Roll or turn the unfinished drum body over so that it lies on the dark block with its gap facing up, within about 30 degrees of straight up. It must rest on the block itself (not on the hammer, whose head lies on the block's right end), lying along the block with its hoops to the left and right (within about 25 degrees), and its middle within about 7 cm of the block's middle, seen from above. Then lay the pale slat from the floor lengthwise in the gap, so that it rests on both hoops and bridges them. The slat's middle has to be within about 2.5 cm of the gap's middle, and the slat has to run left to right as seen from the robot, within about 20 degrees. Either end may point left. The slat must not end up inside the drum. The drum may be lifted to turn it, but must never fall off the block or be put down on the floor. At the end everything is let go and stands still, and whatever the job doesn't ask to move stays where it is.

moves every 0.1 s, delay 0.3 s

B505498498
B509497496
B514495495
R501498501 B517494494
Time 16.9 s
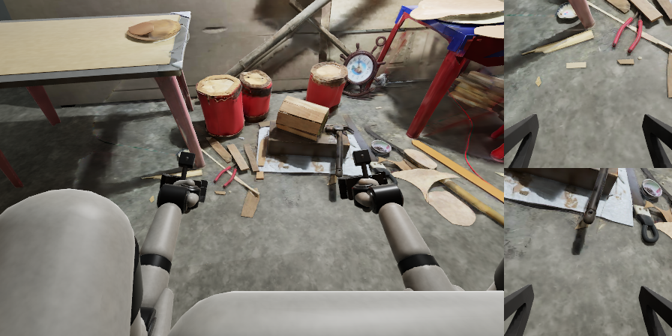C546 R587657384515564576597478500089e575605267 L447659383488567573598521497089e456605267

B518493494
B519493494
B519493494
B519493494
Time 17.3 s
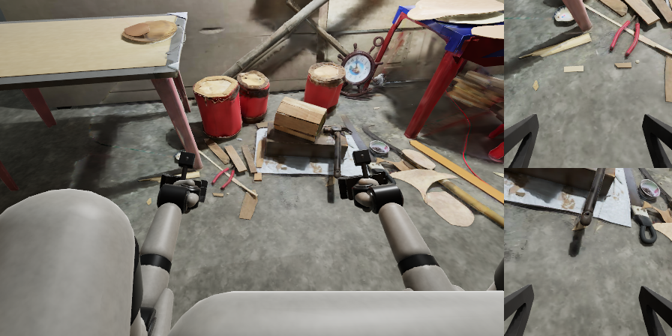C544 R589653388515564576597478499089e576602270 L448656387488567573598521497089e457602271

B518493495
B518494494
B518494494
B518494494
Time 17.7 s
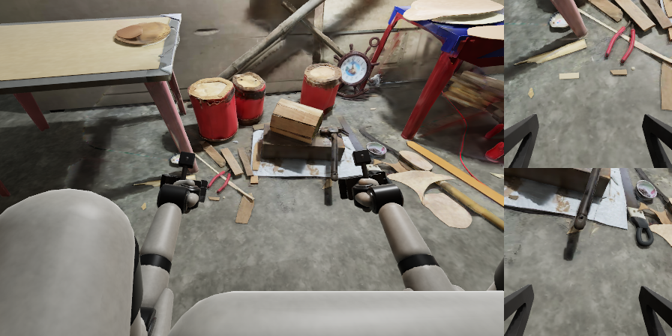C547 R586657383514564576597478500089e575606265 L446660381487567573598521498089e456606265

B518493494
B518493494
B518493494
B519493494
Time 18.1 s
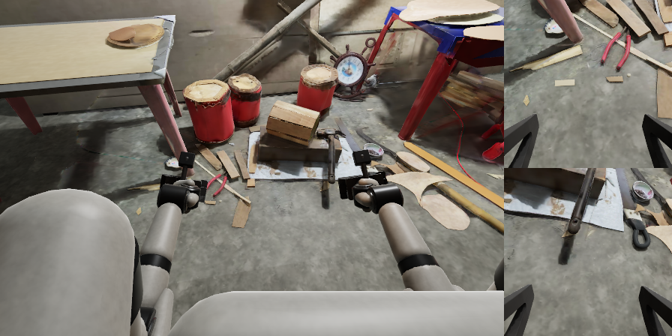C546 R587656387515564576597478500089e575605269 L447659386488567573598521497089e456605270

B519493494
B519493494
B519493494
B518494494
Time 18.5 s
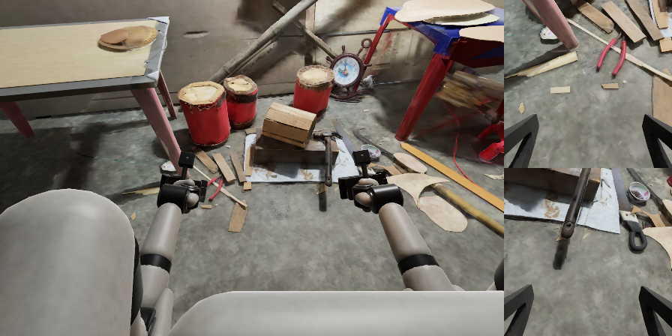C546 R587657389514564576597478501089e577606271 L447660386487567573598521498089e458606270

B518494494
B518494494
B518493494
B518493494
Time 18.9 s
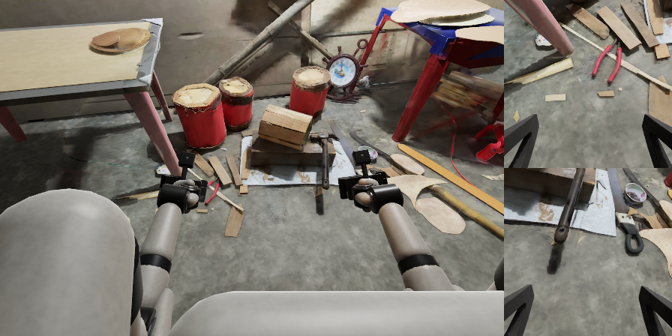C546 R586656386515564575597478499089e574604268 L446658386488567573598521496089e455604270

B519493494
B519493494
B519493494
B518493495
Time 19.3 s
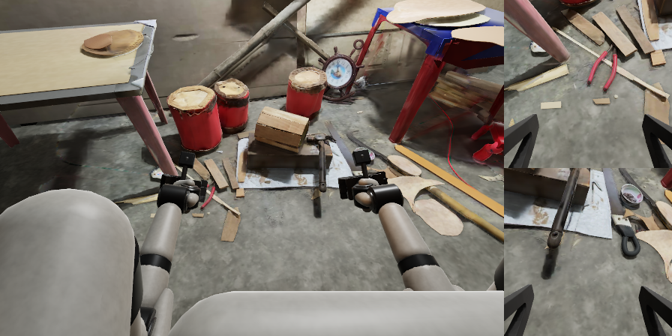C546 R585656383515564575597478499089e573605265 L445659383488567573598521497089e454605267

B518493494
B518494494
B518494494
B519494494
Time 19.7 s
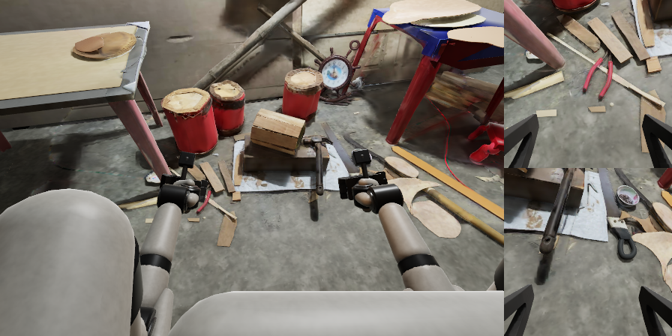C546 R589655382514564576597478500089e578604264 L449658380487567573598521498089e459604264

B519493494
B519493494
B518493494
B518493495
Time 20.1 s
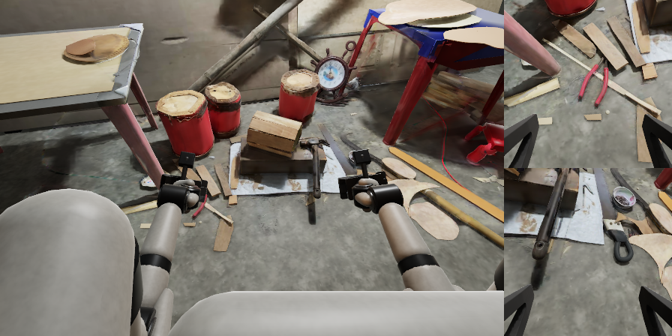C546 R587656384515564575597478499089e574605266 L447659383488567573598521496089e455605267

B518493494
B518494494
B519494494
B519494494
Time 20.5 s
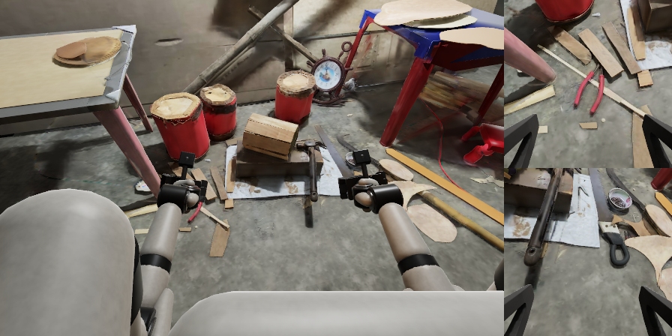C546 R588659385515564576597478500089e576608267 L447662384488567573598521497089e457607268

B519493494
B518493494
B518493494
B518493494
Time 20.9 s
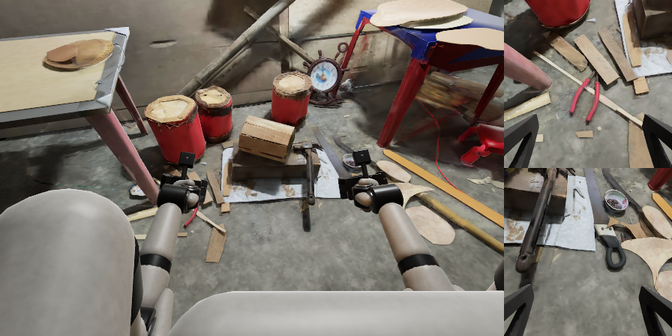C546 R586656387515564576597478500089e574605269 L446659386488567573598521497089e455605269

B518493494
B519494494
B519494494
B519494494
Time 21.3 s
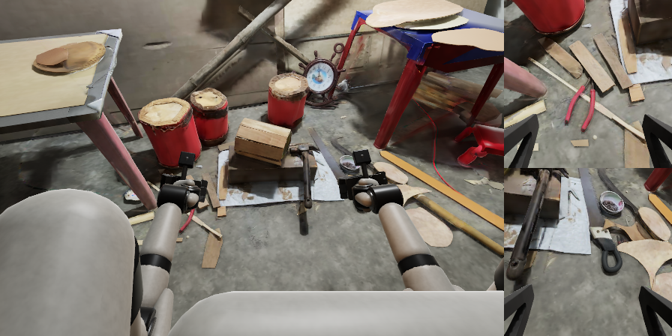C547 R588658383515564576597478499089e576607265 L448661382488567573598521497089e457607266

B519493494
B518493495
B518493495
B518493494
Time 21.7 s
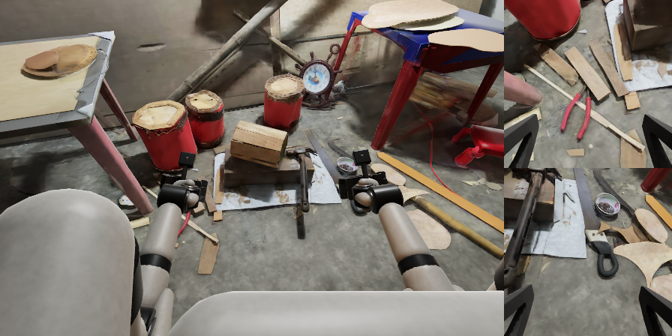C545 R584653386516564575597478499089e571602268 L444656386488567573598521496089e452601269

B518494494
B518494494
B519494494
B519493494
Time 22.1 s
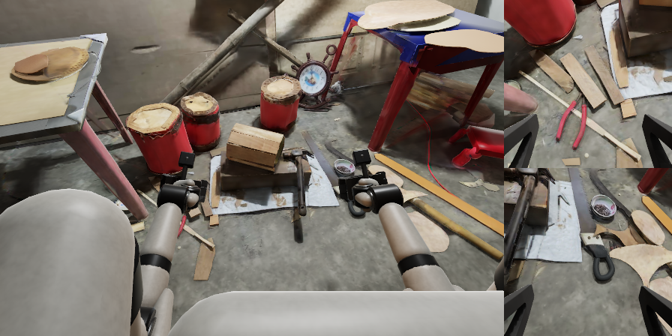C546 R588655386515564576597478499089e575603268 L447658385488567573598521497089e456603269

B519493494
B519493494
B518493494
B518494494
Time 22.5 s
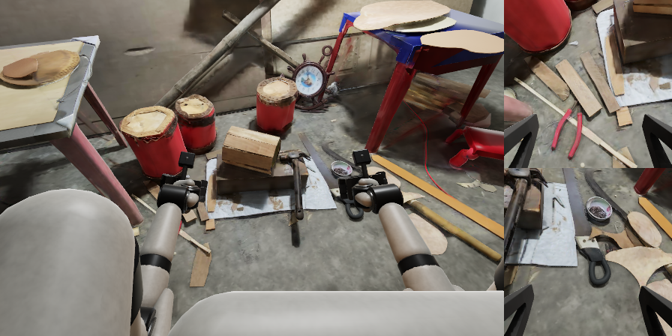C546 R588656383515564575597478499089e575604265 L448658383488567573598521497089e457604266

B518494494
B518494494
B519493494
B519493494
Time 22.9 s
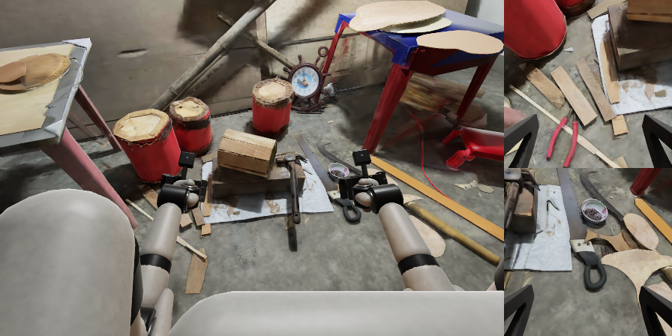C546 R587655385515564576597478500089e575604267 L447658384488567573598521497089e457604268

B519493494
B519494494
B518494494
B518494494
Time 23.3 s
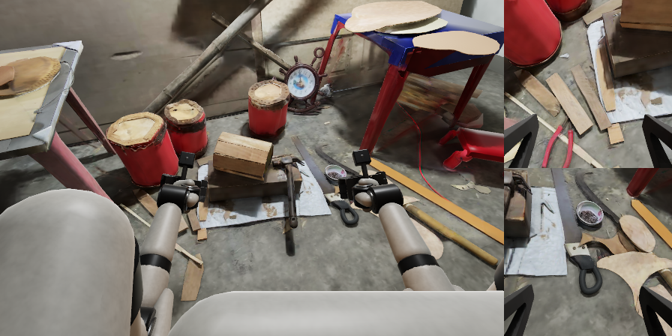C546 R585654386515564576597478500089e573602268 L445657384488567573598521497089e454602268

B518493494
B518493494
B519493494
B519493494
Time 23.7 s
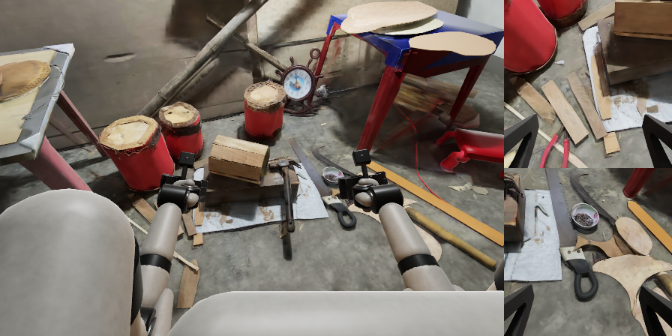C546 R589658382515564576597478500089e577607264 L448661381488567573598521497089e458607265

B519494494
B519494495
B518494494
B519495496
